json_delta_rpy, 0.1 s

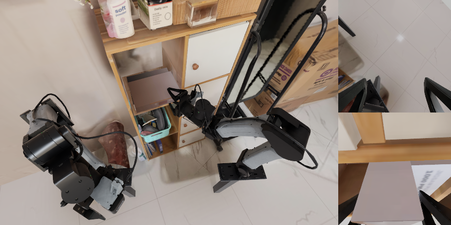R 287 7 794, 75 66 0, -2 3 -100, 75. L -128 196 848, -38 -36 -85, -86 48 19, 83. Camera -185 25 1392, 54 -1 -84, -5 -100 -2

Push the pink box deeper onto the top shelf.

{"right": {"position": {"x": -7.9, "y": -5.2, "z": -3.1}, "rotation": {"roll": -0.6, "pitch": 0.0, "yaw": -0.7}, "grip": 0.77}, "left": {"grip": 0.85}}
